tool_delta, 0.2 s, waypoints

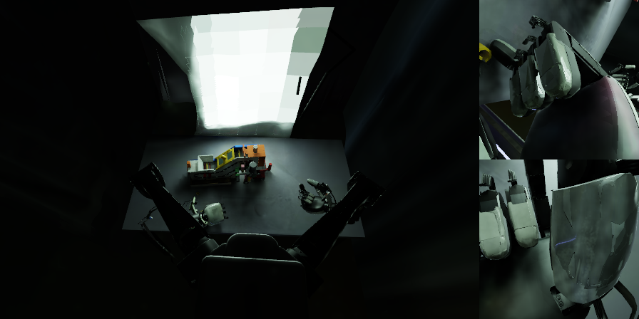R 324 1035 528, -32 -17 93, 53 -85 3, 32, tips 30 100 74, 32 42 79, 27 73 8, 43 70 -3, 56 69 -17. L -116 1211 425, 1 100 1, 91 -1 42, 12, tips 27 -88 77, 28 -49 79, 22 -72 17, 38 -71 6, 54 -70 -5. Camera 1221, 1 84 54, 100 -2 0

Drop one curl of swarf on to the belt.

R500500500500500500498t500500500i500500500r500500500 L499500487501500500488t500500500m500500500r500500500
